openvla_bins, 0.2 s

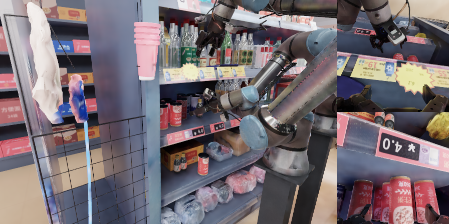R 136 0 967, -74 25 63, -59 22 -78, 88. L 164 -261 836, -30 74 60, -77 19 -61, 88. Camera 702, -1 -96 -27

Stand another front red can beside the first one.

128 128 128 128 128 128 255 128 128 128 128 128 128 255
